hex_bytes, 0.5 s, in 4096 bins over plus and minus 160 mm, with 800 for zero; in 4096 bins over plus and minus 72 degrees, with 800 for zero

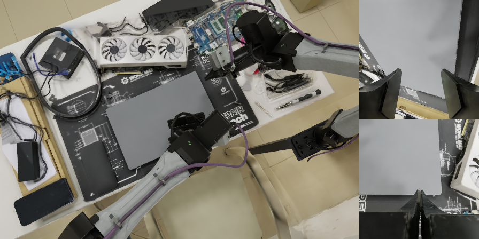R 87 706 266, -83 47 -29, -40 -15 90, 0. L -8 729 99, -4 93 37, 23 37 -90, 61. Camera 812, 0 98 19, 100 0 0

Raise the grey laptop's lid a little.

81180D7FB7F88027F8FFF7BA8D586572D7C48024E6
